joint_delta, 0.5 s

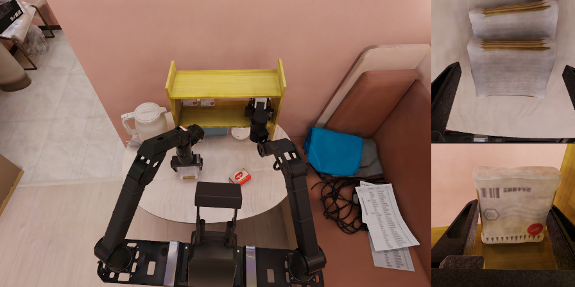R joints 21 133 -79 -61 -27 -2, 604 -188 208, 99 -12 2, -12 -99 0, 63. L joints -31 132 -104 57 -1 -38, 347 108 43, 1 -1 -100, 11 -99 1, 99. Camera -182 -47 1010, 57 4 -82, 4 -100 -2

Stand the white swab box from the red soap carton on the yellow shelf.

R499513490498502505459 L499503511490500499501
